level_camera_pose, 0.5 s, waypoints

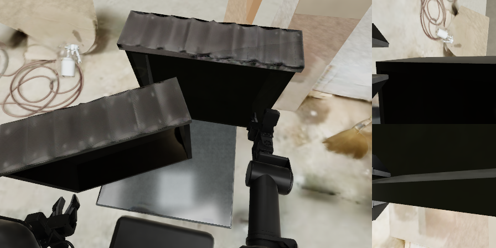R 258 809 377, 18 50 85, 98 1 -21, 28. L -448 808 66, -17 51 84, 98 -1 20, 38. Camera 872, -4 92 40, 100 4 0
R564702344518550585598501479028 L388702267483551584598499520038

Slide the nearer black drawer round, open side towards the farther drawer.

R566702344518549585598501479000 L376702270513554583599501483000
